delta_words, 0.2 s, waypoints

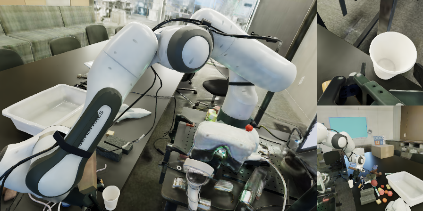R -77 614 343, 66 73 18, 26 0 -96, 72. Camera 644, 8 52 85, 99 -16 0

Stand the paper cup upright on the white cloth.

R right 2 up 2 away 4 tipleft 1 open 1
